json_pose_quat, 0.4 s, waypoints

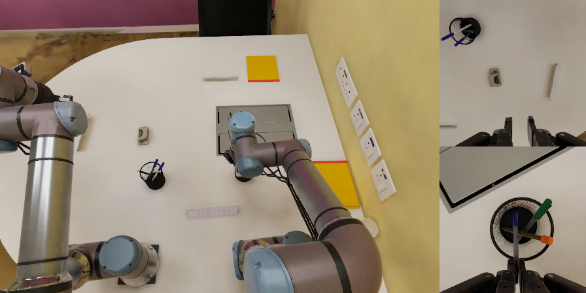R 329 -112 130, -1 1 -100, -49 -87 0, 6. L 398 441 453, 48 0 -88, 1 100 0, 21. Camera -154 -45 1080, 53 1 -85, -2 -100 -2
{"right": {"position": [0.329, -0.112, 0.130], "rotation": [0.002, -0.967, 0.256, 0.003], "gripper": 0.006}, "left": {"position": [0.398, 0.441, 0.453], "rotation": [0.247, 0.003, 0.969, 0.000], "gripper": 0.021}}

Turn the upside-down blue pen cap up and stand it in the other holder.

{"right": {"position": [0.277, -0.082, 0.227], "rotation": [0.003, -0.967, 0.256, 0.001], "gripper": 0.000}, "left": {"position": [0.399, 0.440, 0.453]}}
